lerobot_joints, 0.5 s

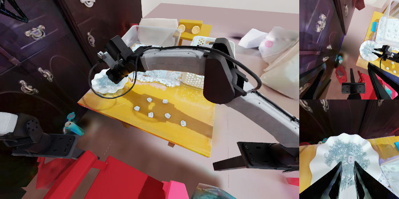R joints 62 159 143 -24 0 -1, 328 223 50, 36 67 -65, 89 -46 2, 29. L joints 12 77 99 -83 5 11, 280 445 318, 50 2 -87, 0 -100 -2, 98. Camera -83 0 424, 59 6 -81, 5 -100 -3
{"right_j1.pos": 62.3, "right_j2.pos": 159.4, "right_j3.pos": 143.0, "right_j4.pos": -23.9, "right_j5.pos": 0.4, "right_j6.pos": -0.9, "right_grip.pos": 30, "left_j1.pos": 12.4, "left_j2.pos": 77.1, "left_j3.pos": 99.1, "left_j4.pos": -82.7, "left_j5.pos": 5.1, "left_j6.pos": 10.8, "left_grip.pos": 100}

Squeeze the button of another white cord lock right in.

{"right_j1.pos": 65.6, "right_j2.pos": 147.5, "right_j3.pos": 145.1, "right_j4.pos": -55.5, "right_j5.pos": 1.9, "right_j6.pos": 2.6, "right_grip.pos": 49, "left_j1.pos": 12.4, "left_j2.pos": 77.1, "left_j3.pos": 99.1, "left_j4.pos": -82.7, "left_j5.pos": 5.1, "left_j6.pos": 10.8, "left_grip.pos": 100}
